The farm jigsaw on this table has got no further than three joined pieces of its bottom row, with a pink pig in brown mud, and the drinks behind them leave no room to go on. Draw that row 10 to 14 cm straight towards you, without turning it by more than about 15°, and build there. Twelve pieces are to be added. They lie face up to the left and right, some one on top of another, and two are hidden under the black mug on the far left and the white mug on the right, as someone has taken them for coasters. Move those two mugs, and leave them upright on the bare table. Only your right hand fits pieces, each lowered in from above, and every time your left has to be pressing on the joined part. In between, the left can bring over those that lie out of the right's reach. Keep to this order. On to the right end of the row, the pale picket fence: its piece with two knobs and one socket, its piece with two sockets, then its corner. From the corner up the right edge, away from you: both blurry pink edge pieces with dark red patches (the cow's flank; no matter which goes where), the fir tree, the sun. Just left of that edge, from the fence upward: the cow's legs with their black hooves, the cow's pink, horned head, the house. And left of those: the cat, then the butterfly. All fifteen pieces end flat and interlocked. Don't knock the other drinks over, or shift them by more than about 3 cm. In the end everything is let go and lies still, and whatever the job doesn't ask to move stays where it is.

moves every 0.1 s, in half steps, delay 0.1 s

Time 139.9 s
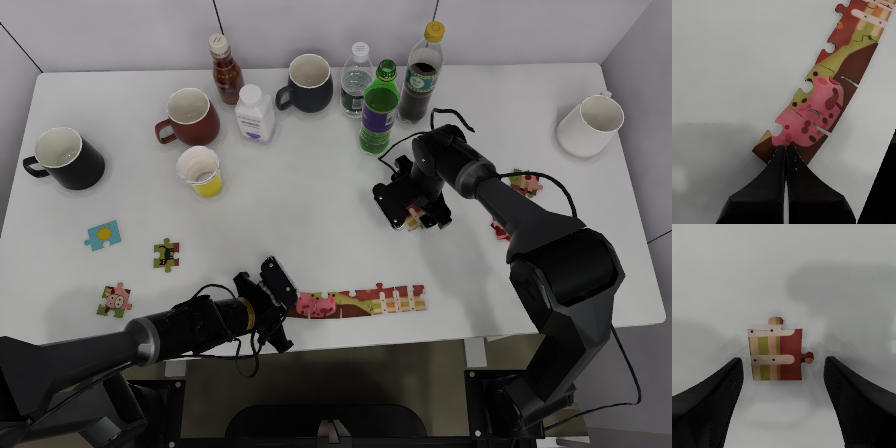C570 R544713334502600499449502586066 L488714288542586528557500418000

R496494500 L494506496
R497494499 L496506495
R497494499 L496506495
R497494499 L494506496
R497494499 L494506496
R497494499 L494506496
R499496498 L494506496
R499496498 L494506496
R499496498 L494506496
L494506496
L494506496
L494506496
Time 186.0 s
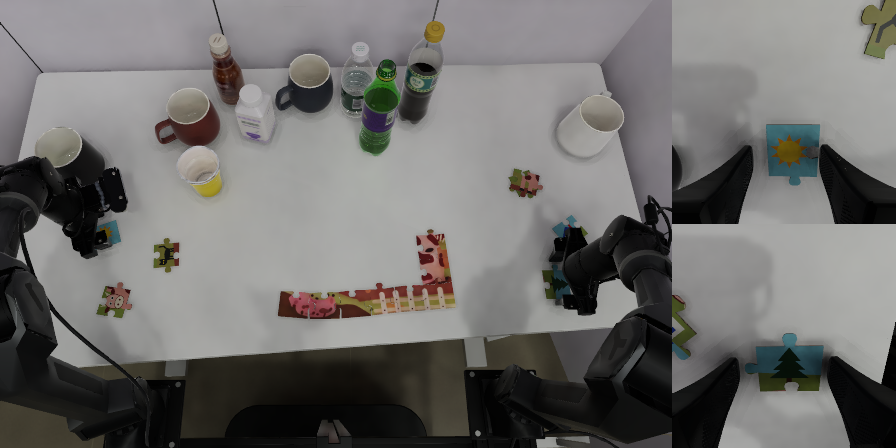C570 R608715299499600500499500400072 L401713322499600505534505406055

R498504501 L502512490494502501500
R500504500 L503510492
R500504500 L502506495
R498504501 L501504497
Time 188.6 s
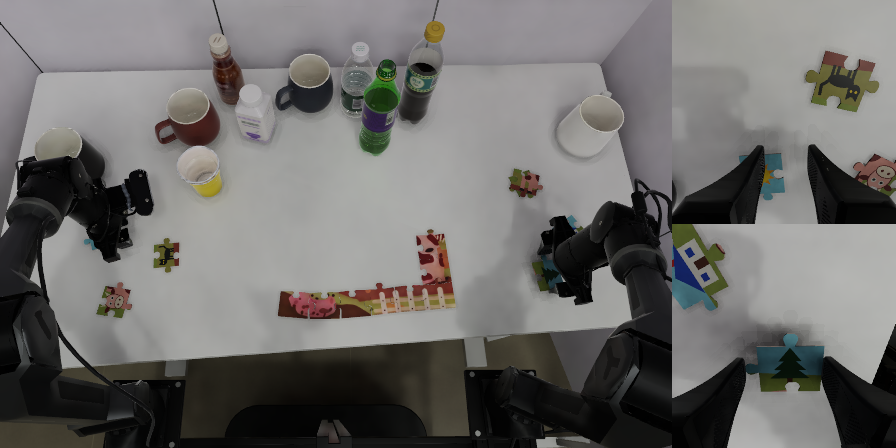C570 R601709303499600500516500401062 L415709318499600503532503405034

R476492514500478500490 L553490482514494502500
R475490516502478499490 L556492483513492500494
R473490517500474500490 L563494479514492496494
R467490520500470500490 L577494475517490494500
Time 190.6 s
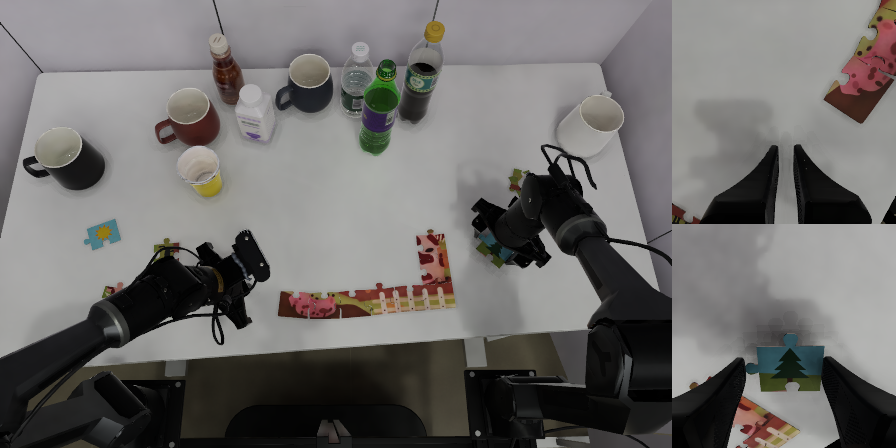C570 R577708314498600500572501431062 L470707296522594526549512414011

R478494515499476498490 L562496482500494480500
R475494516499474498490 L561510480498494481488
R469494519501468497490 L566522476497496479488
R469496519501468497490 L564524477497496479500
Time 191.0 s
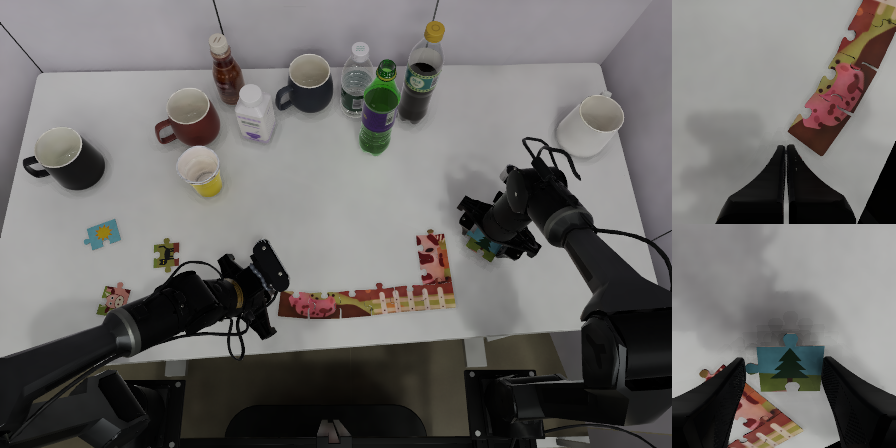C570 R572708317498600499583501444062 L483709291533591526553505415000

R465496523501462497490 L542528482499496483500
R457494527501458497490 L523534487499496489500
R450494530501452497490 L510528493501498493500
R448494531499450498490 L503518496
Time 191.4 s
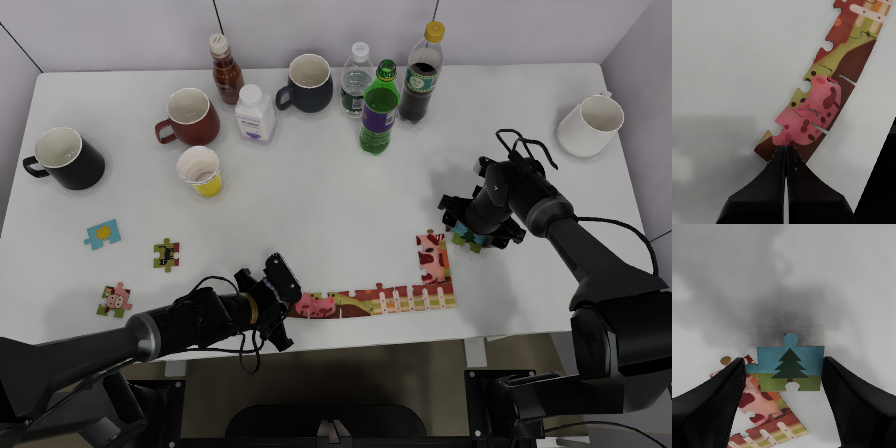C570 R566708320498600500591501460062 L487713288538589525555501416000

R448496531499450498490 L498512501
R451496527499452498490 L496512500
R466496518501466497490 L493512499
R472500515501472497490 L490514498
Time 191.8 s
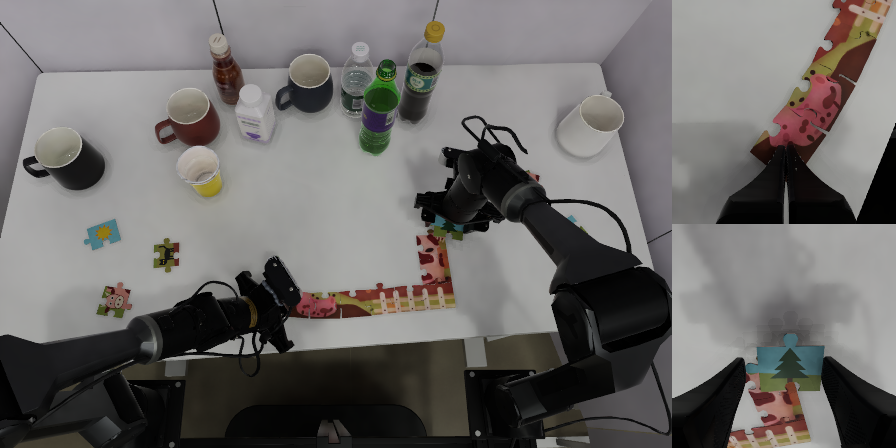C570 R556708325498600499599501486062 L488714288541587527554501416000

R475502516501474497490 L488516497
R475504518501474497490 L487518495
R479502516501476497490 L487518495
R488500512502484499490 L487518495496500506500
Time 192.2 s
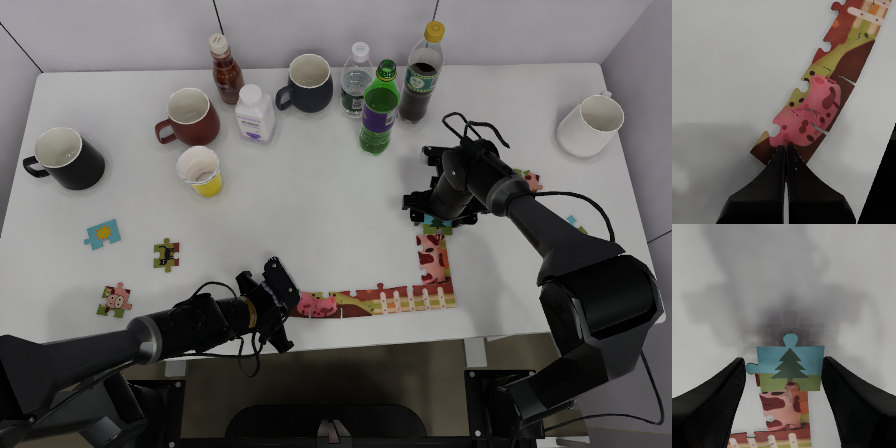C570 R552710327499600499600501498062 L488714288542586528554501416000

R493502508502488499490 L486518493496500506500
R493504508502490499490 L486518493496498506500
R492508511502490499490 L486518493496498506500
R490510511502490499490 L485518496496498506500
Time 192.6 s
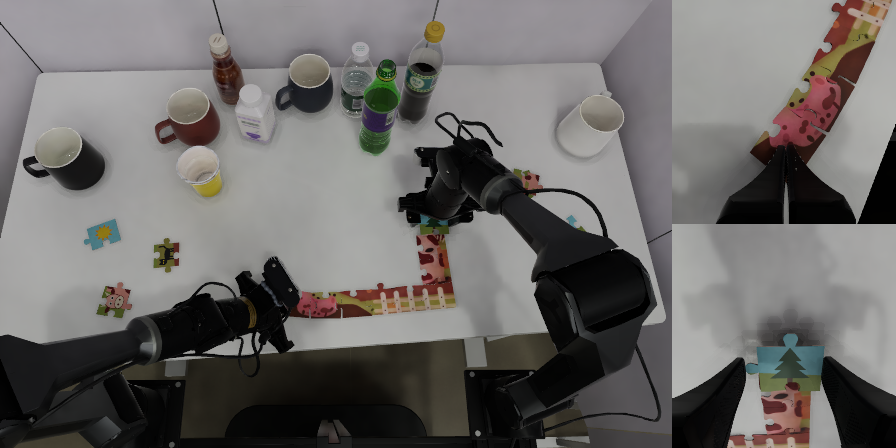C570 R551711327499600497600501502062 L488714288542586528555500416000

R491508513502490499490 L484518494496500506500
R491502513504492500490 L484518494496500506500
R495498513504494500490 L486518493497500508500
R497496512504496500490 L486518493497500508500
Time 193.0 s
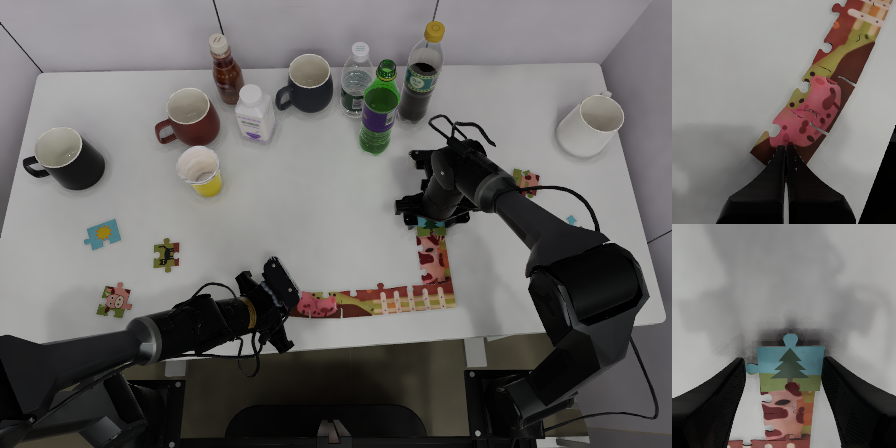C570 R550713327500600496600501506062 L488714289542586528555500416000

R496496511504496500490 L484518494494500507500
R496494511504496500490 L484518494494500507500
R496494511504496500490 L486518493494500507500
R498496510 L486518493494498507500
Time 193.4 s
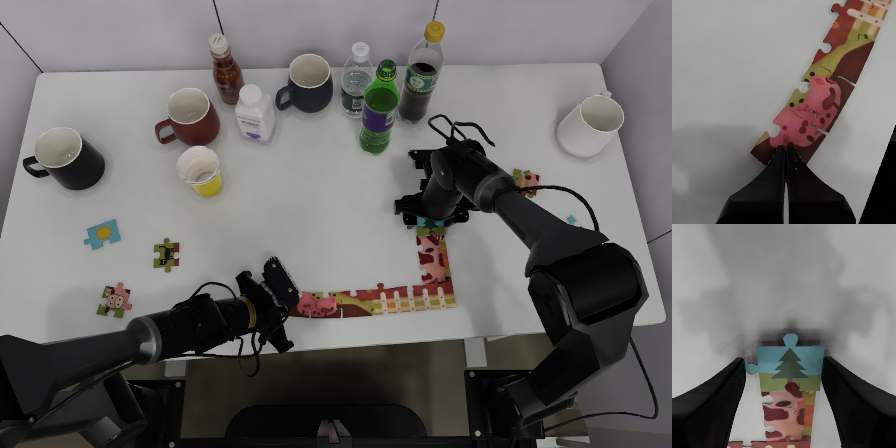C570 R550713327500600497600501506062 L488714289543586528554501416000

R499498507 L484518494497500508500
L484518494495500509500
L484518494495500509500
L484518494497500508500
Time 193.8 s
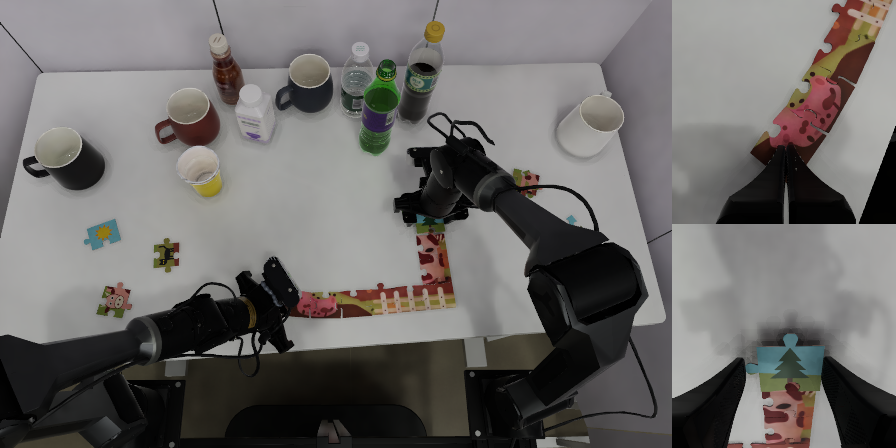C570 R550713328500600498600501507062 L488714289543586528554501416000

L484518494494498507500
R505504502 L486518493494498507500
R509508505502504499490 L486518493496500506500
R508508503 L486516493496500506500
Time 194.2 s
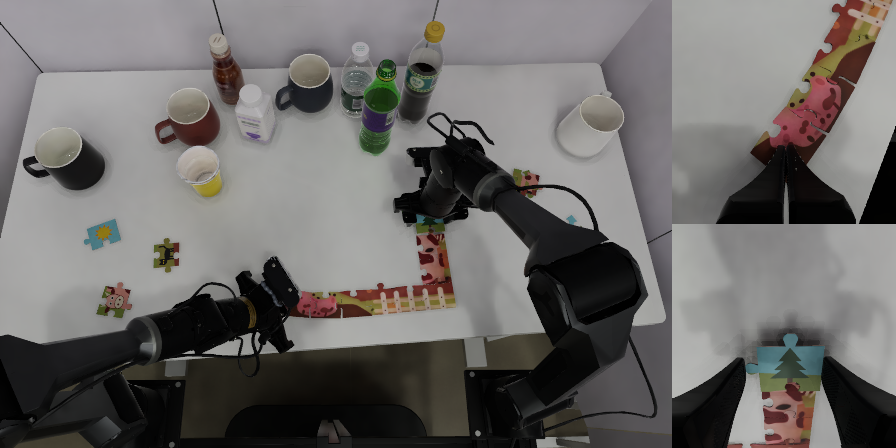C570 R550713329500600499600501508062 L488714289542586528554501416000

R507510501 L488516493496500506500
R507512497 L488516493496500506500
R506512495 L488516493496500506500
R507510492 L486516493496500506500
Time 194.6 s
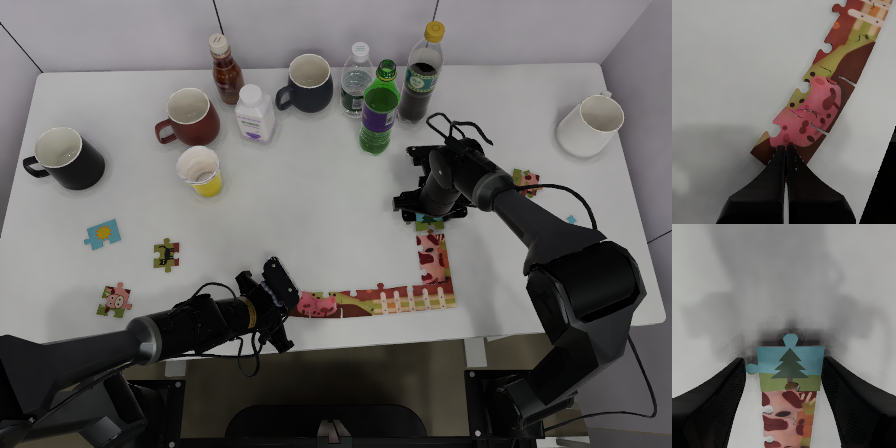C570 R550713330500600500600500508062 L488714289543586528554501416000

R507506492 L486516493496500506500
R507506492 L488516493496500506500
R506508493 L488516493496500506500
R506510493 L488516493496500506500
R506510495 L486516493496500506500
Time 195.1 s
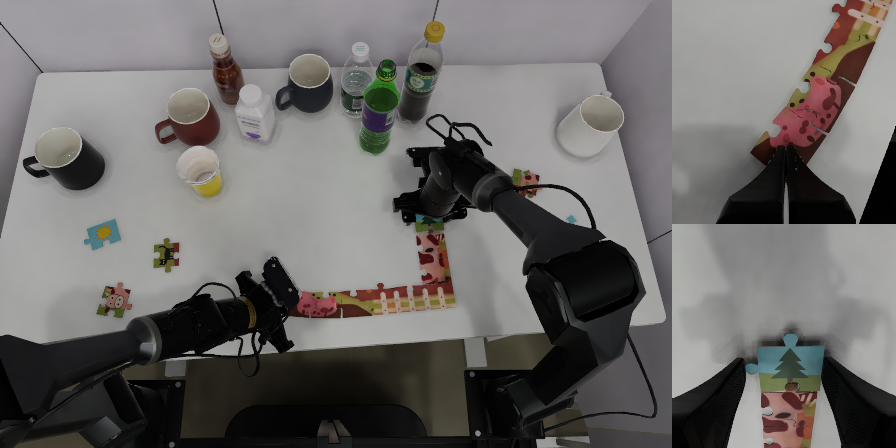C570 R550714329500600500600500508062 L488714289543586528554501416000

R505512496 L486516493496500506500
R505510496 L488516493496500506500
R505508496 L488516493496500506500
R505508496 L488516493496500506500
R505508496 L486516493496500506500
R505508496 L486516493496500506500
R505508496 L488516493496500506500
R505508496 L488516493496500506500
R505508496 L488516493496500506500
R505492496 L486516493496500506500
R505476496 L486516493496500506500
R499478494 L488516493496500506500
R493482494 L488516493496500506500
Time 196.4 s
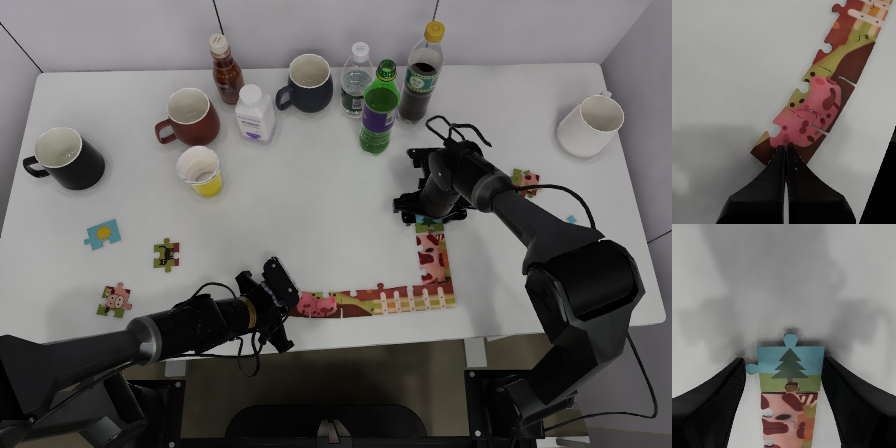C570 R550715329500600499600500507062 L488714289543586528554501416000

R492484497 L488516493496500506500
R494484501 L486516493496500506500
R501488502 L486516493496500506500
R504492505 L488516493496500506500
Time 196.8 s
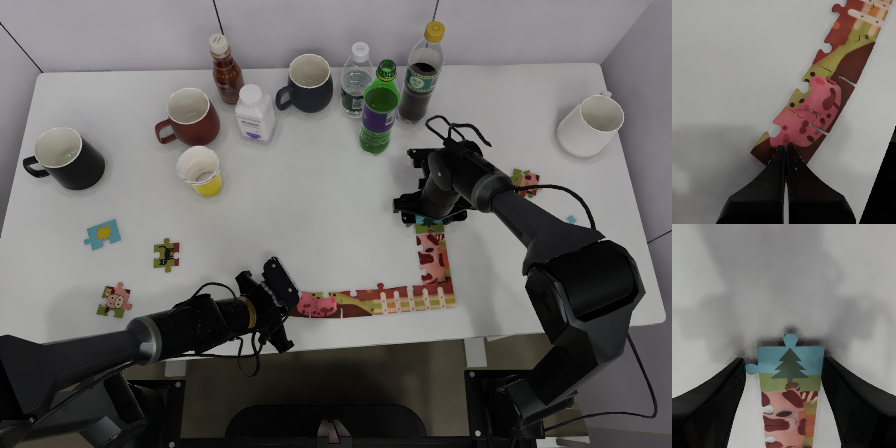C570 R550714329500600499600500506062 L488714289543586528554501416000

R504492503 L488516493496500506500
R501494502 L488516493496500506500
R503496501 L486516493496500506500
R503500501 L486516493494500507500
R503502501 L488516493496500506500
R502504499 L488516493496500506500
R502506499 L489516494496500506500
R504508498 L487516495496500506500
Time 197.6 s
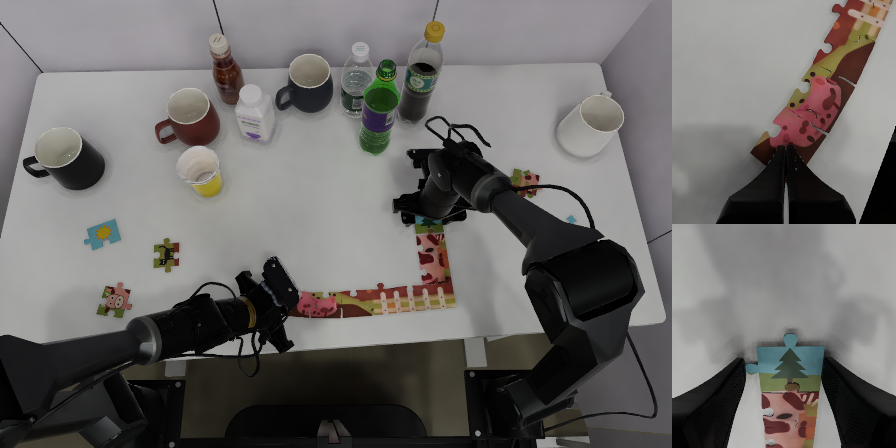C570 R550715329500600499600500506062 L488714289543586528554500416000

R502504499 L488516493496500506500
R503504501 L488514493496500506500
R503504501 L488516493496500506500
R502504499 L486516493496500506500
R502504499 L489516494496500506500
R503504501 L488516493496500506500
R503504501 L488516493496500506500
R502504499 L489516494496500506500
R502502499498500501514 L486516493496500506500
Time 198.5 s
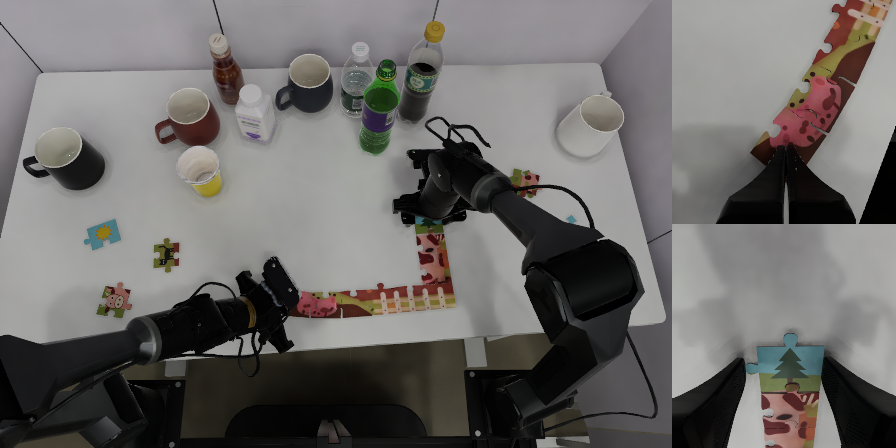C570 R550715329500600499600500506062 L488714289543586528554501416000

R500500500498502501513 L486516493496500506500
R499500498498500501508 L488516493496500506500
L488516493496500506500
R499486498 L488516493496500506500
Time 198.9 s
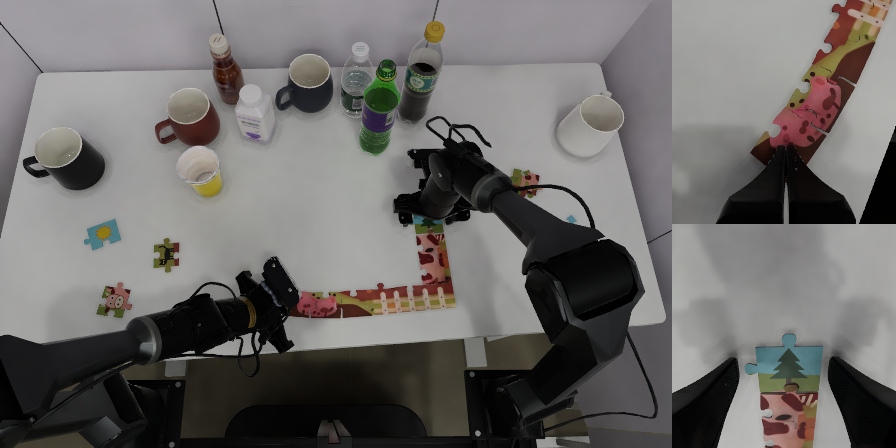C570 R550715329500600499600500506073 L488714289543586528554501416000

R499470498 L488516493496500506500
R489464472498494501500 L496502495494500507500
R482462447500490500500 L504486498494500507500
R474472426500484500500 L497476504497500508514
R472488412498482501500 L491468504498500505506
